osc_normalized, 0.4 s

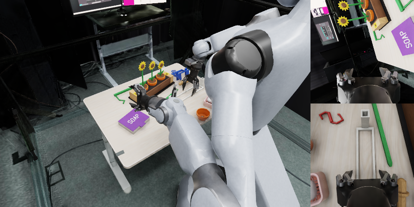R 455 -111 17, -2 26 -97, 99 10 0, 77. L 387 328 251, 93 9 -34, -36 26 -90, 77. Camera -252 611 825, 62 -41 -67, -56 -83 -1

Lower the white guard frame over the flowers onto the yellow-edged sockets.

[0.001, 0.006, -0.007, 0.000, 0.000, 0.000, -0.66, 0.000, 0.000, 0.000, 0.000, 0.000, 0.000, -0.74]
